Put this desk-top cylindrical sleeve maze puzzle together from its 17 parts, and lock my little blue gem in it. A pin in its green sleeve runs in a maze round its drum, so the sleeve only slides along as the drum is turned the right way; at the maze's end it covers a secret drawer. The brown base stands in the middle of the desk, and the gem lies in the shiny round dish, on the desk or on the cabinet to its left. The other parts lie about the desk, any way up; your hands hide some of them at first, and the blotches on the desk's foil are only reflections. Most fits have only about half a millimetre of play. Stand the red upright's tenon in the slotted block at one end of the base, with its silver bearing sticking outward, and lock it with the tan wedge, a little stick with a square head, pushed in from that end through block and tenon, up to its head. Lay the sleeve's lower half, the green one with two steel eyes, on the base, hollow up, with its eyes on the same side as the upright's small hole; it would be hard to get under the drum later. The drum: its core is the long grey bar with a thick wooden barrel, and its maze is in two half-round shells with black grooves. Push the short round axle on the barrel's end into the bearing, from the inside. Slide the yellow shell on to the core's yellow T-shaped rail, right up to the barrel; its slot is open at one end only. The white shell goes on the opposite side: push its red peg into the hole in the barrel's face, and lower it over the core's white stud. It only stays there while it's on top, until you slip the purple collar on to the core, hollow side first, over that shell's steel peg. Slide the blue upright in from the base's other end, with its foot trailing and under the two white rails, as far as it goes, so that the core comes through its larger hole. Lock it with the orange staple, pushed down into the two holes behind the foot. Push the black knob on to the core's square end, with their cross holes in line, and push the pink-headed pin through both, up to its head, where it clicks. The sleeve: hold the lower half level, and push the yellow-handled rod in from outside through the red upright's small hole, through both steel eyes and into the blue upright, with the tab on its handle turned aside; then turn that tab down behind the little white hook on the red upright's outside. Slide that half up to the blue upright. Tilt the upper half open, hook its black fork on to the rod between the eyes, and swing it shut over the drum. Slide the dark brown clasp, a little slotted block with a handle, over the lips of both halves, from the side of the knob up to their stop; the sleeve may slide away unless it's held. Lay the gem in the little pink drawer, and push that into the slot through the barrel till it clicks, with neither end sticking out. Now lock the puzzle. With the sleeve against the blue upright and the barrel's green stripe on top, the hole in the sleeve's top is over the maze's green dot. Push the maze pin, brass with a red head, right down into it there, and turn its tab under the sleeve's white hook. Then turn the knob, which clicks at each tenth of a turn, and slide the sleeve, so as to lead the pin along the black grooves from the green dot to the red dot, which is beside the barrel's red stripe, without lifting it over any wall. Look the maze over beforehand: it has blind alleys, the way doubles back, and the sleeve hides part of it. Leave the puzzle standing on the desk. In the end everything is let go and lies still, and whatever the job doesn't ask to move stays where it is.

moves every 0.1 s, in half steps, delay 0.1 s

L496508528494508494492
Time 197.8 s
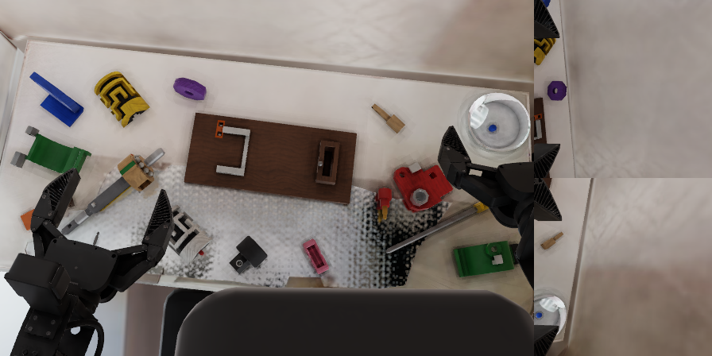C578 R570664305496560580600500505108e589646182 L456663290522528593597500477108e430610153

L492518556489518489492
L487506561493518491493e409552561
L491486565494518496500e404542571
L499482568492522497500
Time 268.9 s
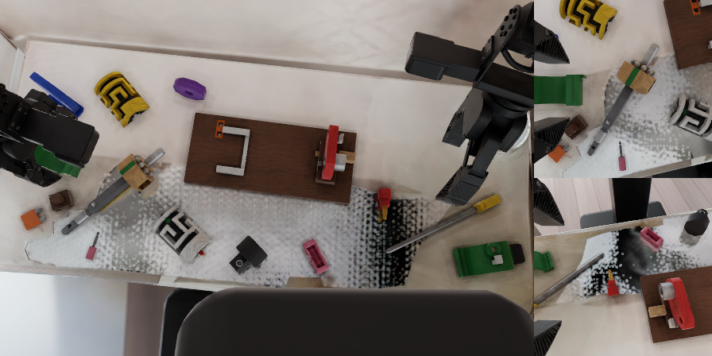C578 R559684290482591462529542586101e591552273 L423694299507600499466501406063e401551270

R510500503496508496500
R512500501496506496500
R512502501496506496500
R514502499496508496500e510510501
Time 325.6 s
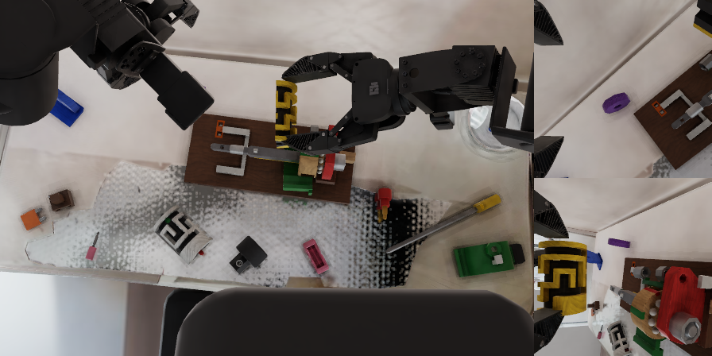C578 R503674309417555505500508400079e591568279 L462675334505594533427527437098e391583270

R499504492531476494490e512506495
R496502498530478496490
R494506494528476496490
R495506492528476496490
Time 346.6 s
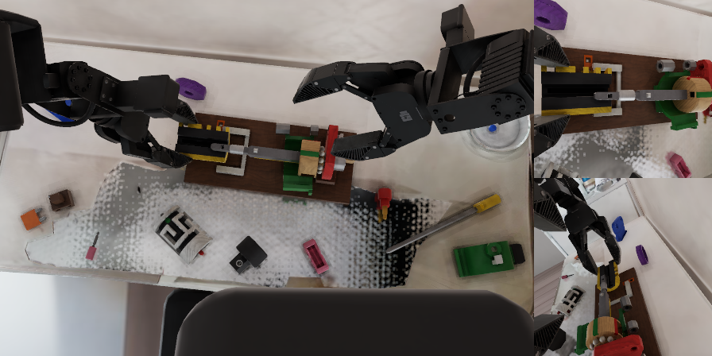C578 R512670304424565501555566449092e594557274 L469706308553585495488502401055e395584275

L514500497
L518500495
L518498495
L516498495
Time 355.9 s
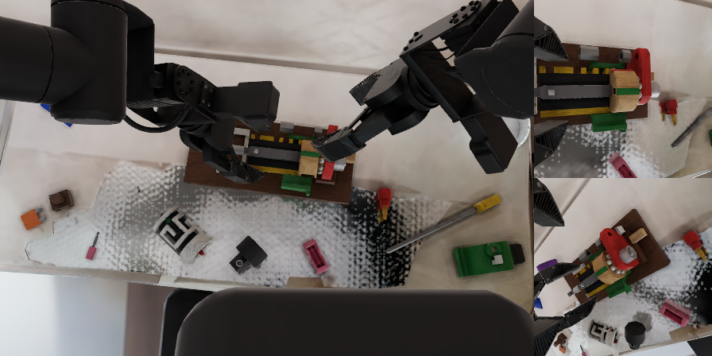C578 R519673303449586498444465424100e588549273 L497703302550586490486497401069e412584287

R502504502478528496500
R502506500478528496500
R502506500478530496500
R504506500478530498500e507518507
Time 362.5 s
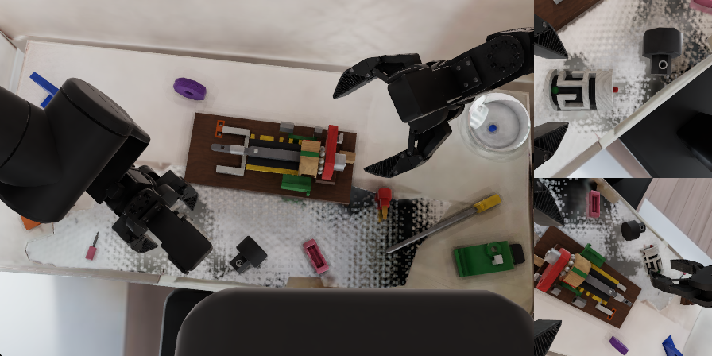C578 R523677303440579487462486591100e599560272 L461710276510599490432500427074e413571287

L502514500
L502512500
L504514500
L504516500
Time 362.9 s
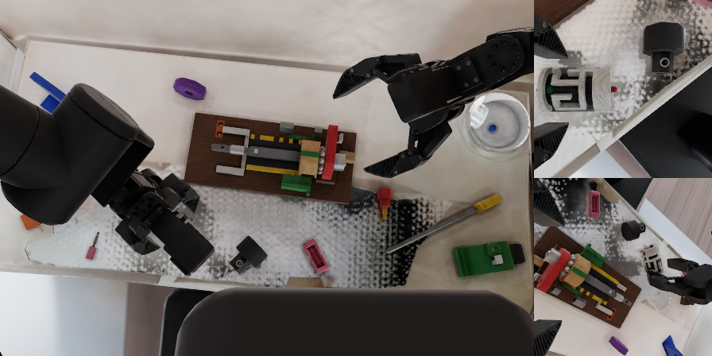C578 R523677303440579487462486591100e599560272 L461712275510599490432499427074e414574288

L504516500
L502510500
L502504502
L502502504
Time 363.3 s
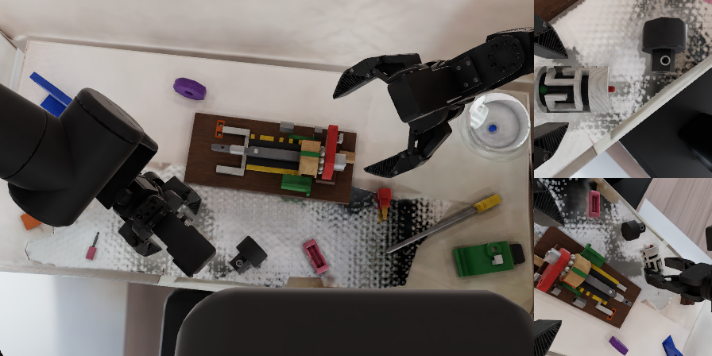C578 R523677303440579487462486591100e599560272 L461715275510599490432499427074e415576289

L502502502500500500460
L502502500500500500460
L502500500500500500460
L502500500500500500460
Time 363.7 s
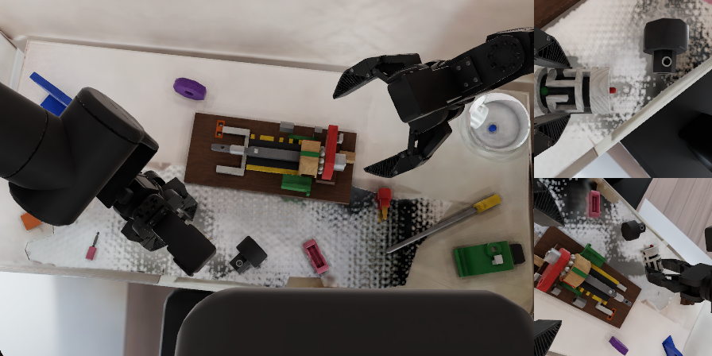C578 R523677303440579487462486591100e599560272 L461715275509599490432499427054e415577289

L502500500500500500460
L502502500500500500460
hold
hold
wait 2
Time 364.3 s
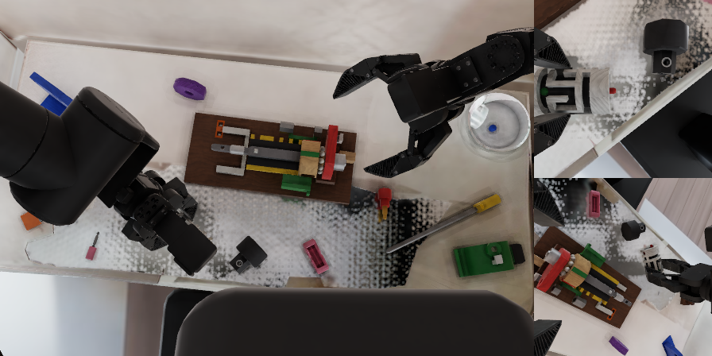C578 R523677303440579487462486591100e599560272 L461715276509599490431499427050e415576289

L500498500500500498460
L500498500500500498460
L500498500500498500460
hold
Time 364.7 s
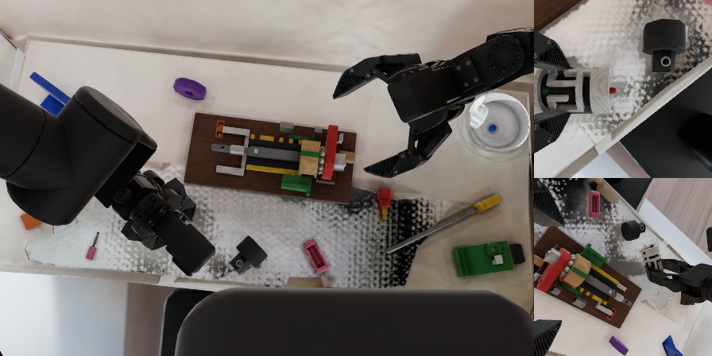C578 R523677303440579487462486591100e599560272 L461714275510599490432499427048e414576288

hold
hold
hold
L502454502
L500410504
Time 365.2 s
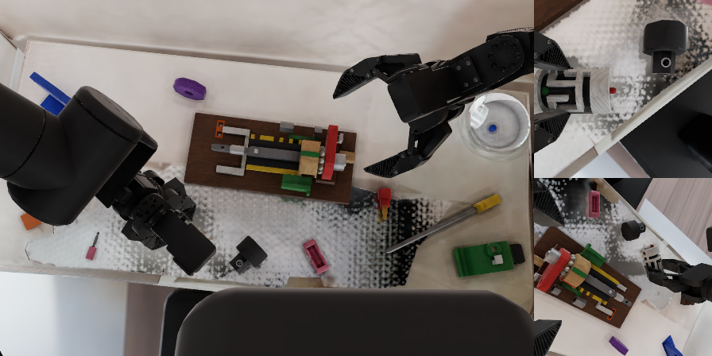C578 R523677303440579487462486591100e599560272 L461713275509599490432499427048e414575288

L524410530502488500490
L548432552502474502490
L563458559504470500490
L562474557504472500490
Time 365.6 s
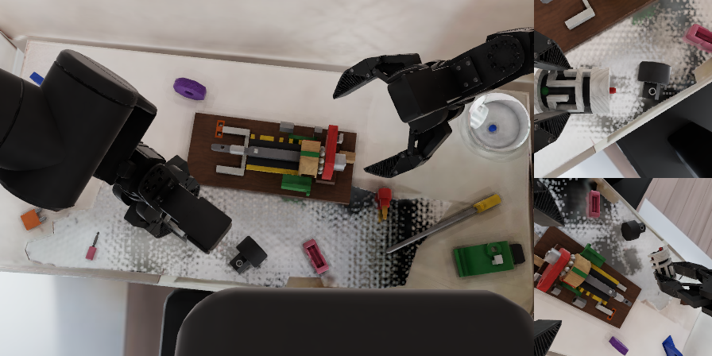C578 R523677303440579487462486591100e599560272 L468697282509599492444498417048e413566286

L551486542502478500490
L553486544502478500490
L554486547502474502490
L551486544504478502490
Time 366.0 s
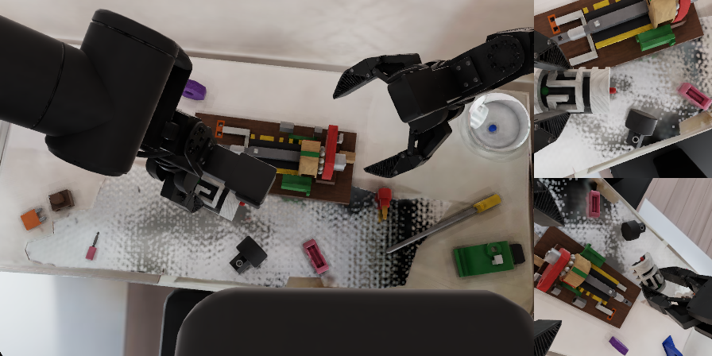C578 R523677303440579487462486591100e599560272 L477694289509599493458498409048e417567288

L551486542502476500490
L553486544502474500490
L551486544502476500490
L543494536502482500490
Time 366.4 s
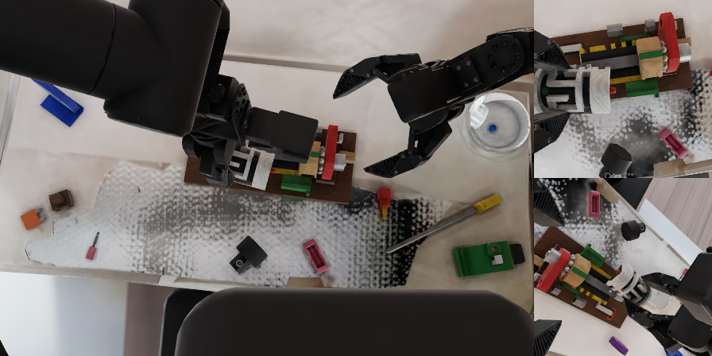C578 R523677303440579487462486591100e599560272 L486691298509600496475499403048e425569292

L534504529502486502490
L526508522500488502490
L517504513500492500490
L507510507
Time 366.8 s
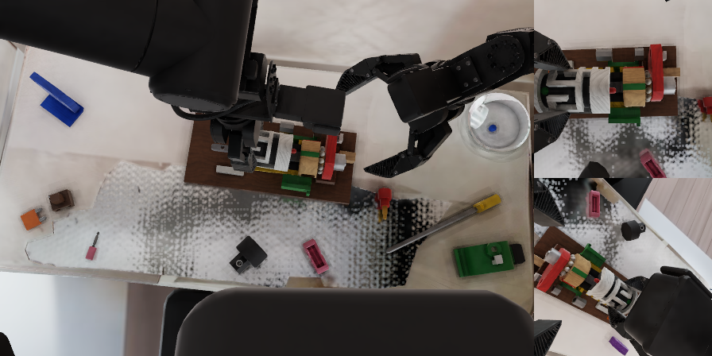C578 R523677303440579487462486591100e599560272 L493691303508600498485499401048e431571294

L504516500
L502518500
L500518502
L500518502
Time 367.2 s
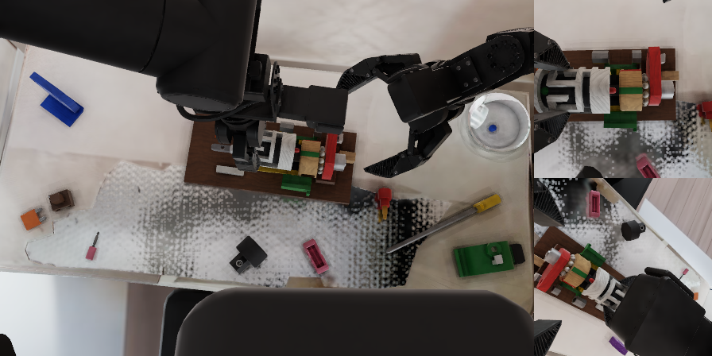C578 R523677303440579487462486591100e599560272 L493694303509600498486499401048e432573294

L500518500
L500514500
L500508502
L500504502
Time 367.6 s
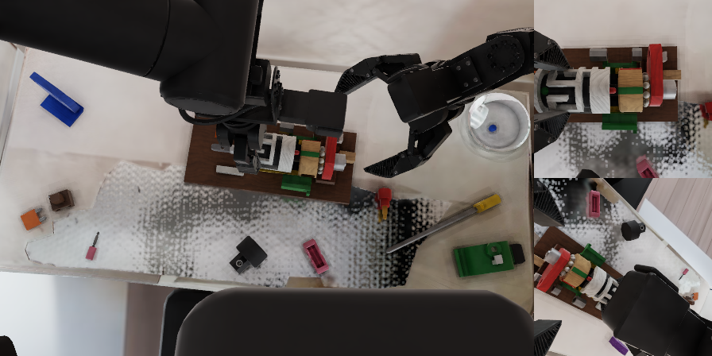C578 R523677303440579487462486591100e599560272 L494696303508600498486499401048e433575295

hold
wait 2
L498508500500498498490
L500514498
L498516498500498498490
